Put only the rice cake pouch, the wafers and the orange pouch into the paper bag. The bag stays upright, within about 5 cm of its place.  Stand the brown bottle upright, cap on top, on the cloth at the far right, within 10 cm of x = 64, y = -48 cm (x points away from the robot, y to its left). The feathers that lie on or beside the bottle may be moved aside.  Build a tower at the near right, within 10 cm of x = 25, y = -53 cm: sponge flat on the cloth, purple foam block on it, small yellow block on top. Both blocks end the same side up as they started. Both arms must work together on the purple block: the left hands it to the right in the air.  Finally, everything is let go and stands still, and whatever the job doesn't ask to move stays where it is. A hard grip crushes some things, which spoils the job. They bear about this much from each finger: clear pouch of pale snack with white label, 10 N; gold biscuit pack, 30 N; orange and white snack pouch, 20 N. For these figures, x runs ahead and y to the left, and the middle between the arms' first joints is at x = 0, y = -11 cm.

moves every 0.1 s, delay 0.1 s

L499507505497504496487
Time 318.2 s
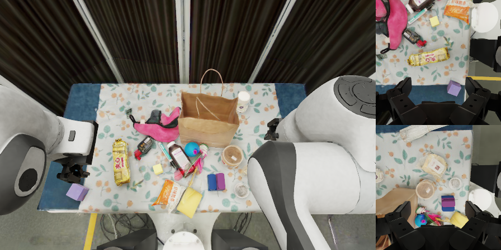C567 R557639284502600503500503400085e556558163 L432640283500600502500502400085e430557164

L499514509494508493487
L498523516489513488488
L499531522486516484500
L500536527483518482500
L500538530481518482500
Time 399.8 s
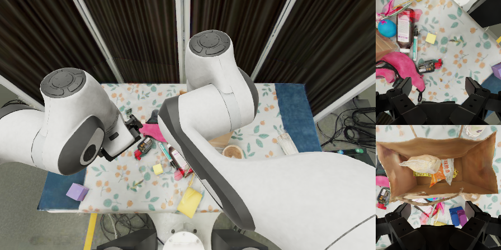C567 R512651314502600503598498478085e552549207 L450654297500600499424499435084e422550188

R495517456496504505500
R495519460496505506500
R494522461495506506500
R492527457494507507500
R493521465496506506500
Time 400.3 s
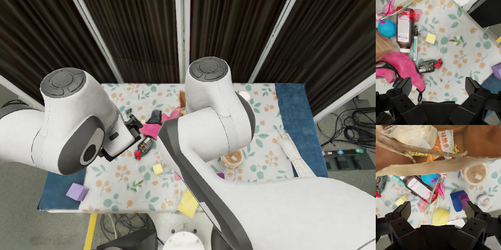C567 R510660300500600493596498473085e552549203 L450654297500600499424499435084e422550188

R493523466497506506500
R492524465497506506500
R491529462496507506500
R493522469498506505500
R493525469498506505500
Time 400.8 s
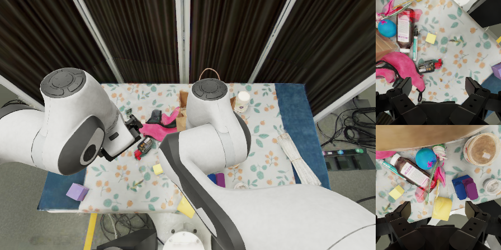C567 R508670289496599484595499468085e552549203 L450654297500600499424499435084e422550188

R492527468497506505500
R491532464496506506500
R493526472497505505500
R493529472497505504500
R492532472497506504500
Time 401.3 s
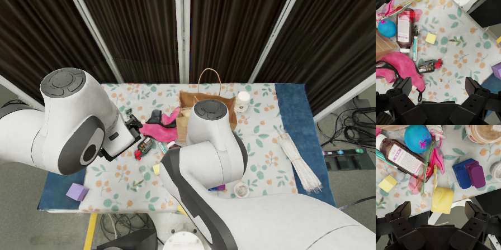C567 R507680278492597478593499463085e552549204 L450654297500600499424499435084e422550188

R490537468496507505500
R492531474497505504500
R494533473497505504500
R494532474497505504500
R494532473497505504500
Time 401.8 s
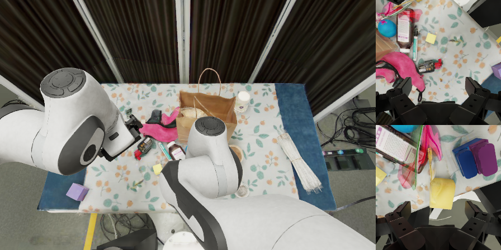C567 R504689269489596473591498458085e550550207 L450654297500600499424499435084e422550188

R495530475497504504500
R496527479498503504500
R497523483499503504500
R498520486499502504500
R499517488500501504500
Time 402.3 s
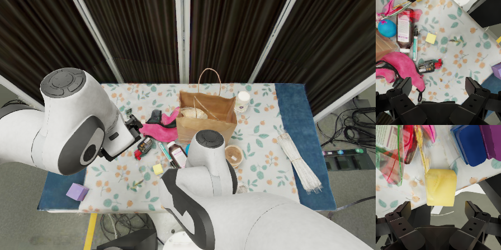C567 R502697262486594468589497454085e547550212 L450654297500600499424499435084e422550188

R499515490501501503500
R500513491501501503500
R500513491501501503500
R500512491501501503500
R501512492502501503500
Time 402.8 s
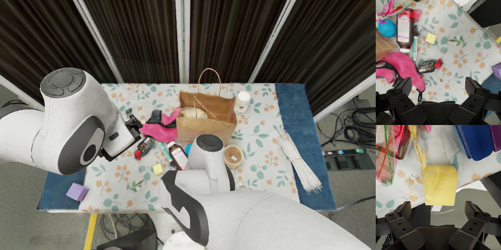C567 R501700259485592465588497453085e546551215 L450654297500600499424499435084e422550188

R501510494502501503500
R502508496502500503500
R503506497503500502500
R503506498503500502500
R502505498503500502500
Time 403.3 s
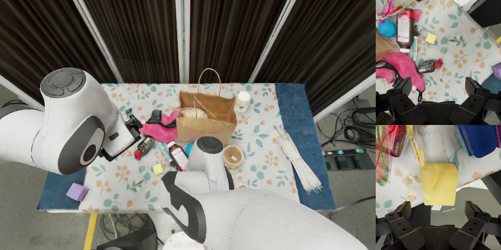C567 R501702258484592465588497452085e545551216 L450654297500600499424499435084e422550188

R503505498503500502500
R503505497
R502503498
hold
hold
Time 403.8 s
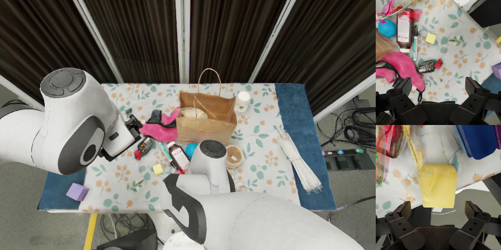C567 R502703257483593467588499452085e545551216 L450654297500600499424499435084e422550188

hold
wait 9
R499509499
R498518497
R499521497
R500526495
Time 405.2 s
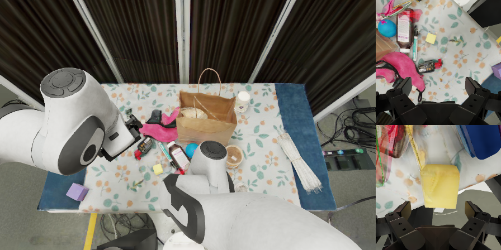C567 R501705257481593468588501452085e544552218 L450654297500600499424499435084e422550188

R501526494
R501525495
R500522496
R499518498
R498516499
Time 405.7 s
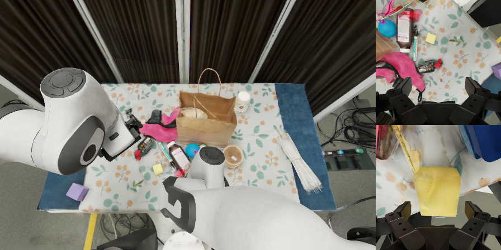C567 R501711255482593468588500452085e540554223 L450654297500600499424499435084e422550188

R498515500
R498515500
R498515499
R498513500
R498510500
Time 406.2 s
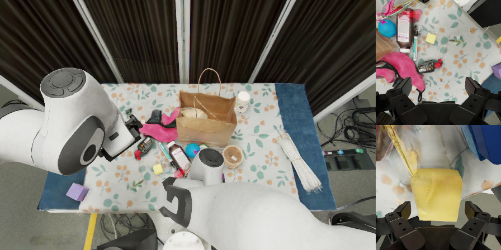C567 R501714255482593468588500452085e539555226 L450654297500600499424499435084e422550188

R498508501
R499507501
R499507501
R499507501
R499506500
R499505500
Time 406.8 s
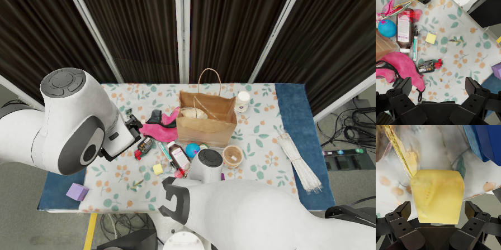C567 R500715255482593467588500452085e538556227 L450654297500600499424499435084e422550188

R500503500499499500473
R500501501500499500473
R500499501500499500475
R501498501500500500490
R501498500
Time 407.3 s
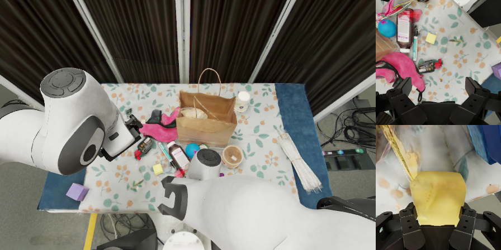C567 R500716255482593467588500453058e537557229 L450654297500600499424499435084e422550188

R502498500
R502498500
R502498500
R502498500
R502498500
R502498500
R502498500
R502498500
R502498500
R502498500
R501498499
R501498499
R501498499
R501498499
R501498499
R500498499
hold
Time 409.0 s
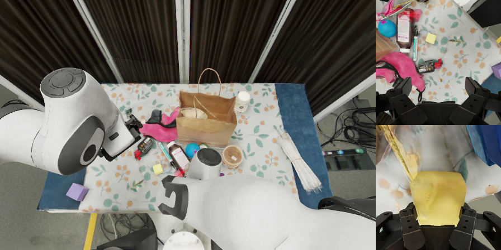C567 R500716255482593467588500453058e537557229 L450654297500600499424499435084e422550188

hold
hold
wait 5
R500484500
R500467500
R504448501500499500500
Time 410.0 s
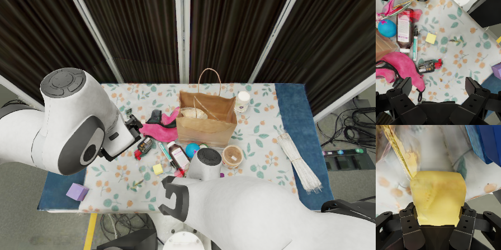C567 R500714255483592466588499453058e540555224 L450654297500600499424499435084e422550188

R509434502501497501500
R520427504502495501500
R529426505503493501500
R539446505503493501500
R545466505502494501500
